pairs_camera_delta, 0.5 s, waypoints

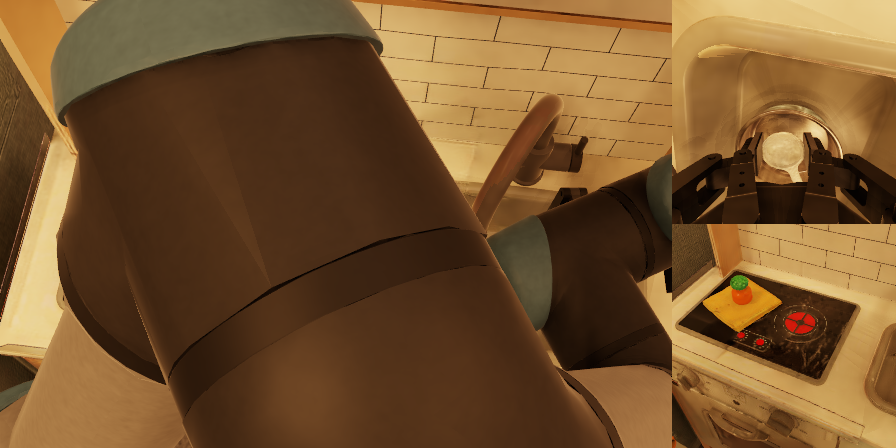R 217 48 925, -15 23 96, 5 97 -23, 35. Camera 909, 0 -38 -92

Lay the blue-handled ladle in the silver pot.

position x=+0 y=+2 z=+3 rotation rx=+0.0 ry=-0.3 rz=+0.1 grip=+15
